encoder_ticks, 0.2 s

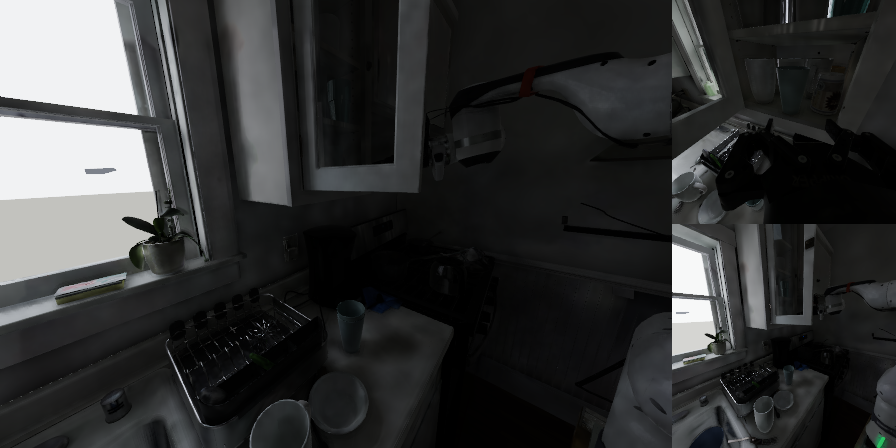R joints -9 -23 -4 -120 79 137 93, 604 -26 576, 85 50 -17, 51 -86 1, 87. Camera 165 547 551, 72 -66 -23, -68 -73 -3
1945,1781,2003,687,2947,3609,3105,87

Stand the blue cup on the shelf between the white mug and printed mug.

1938,1783,2006,693,2931,3598,3125,88
